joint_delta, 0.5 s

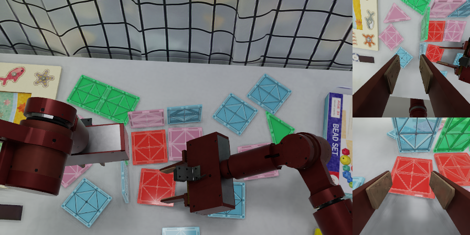R joints 152 -87 -122 -52 73 78 -77, 399 -3 23, -7 77 -64, 100 10 0, 55. L joints -60 101 -152 106 58 53 -104, 398 128 166, 14 2 -99, 15 -99 0, 27. Camera 149 -34 917, 41 2 -91, 6 -100 0

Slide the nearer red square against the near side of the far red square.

R505477532535475524462500 L500500500500500500500499
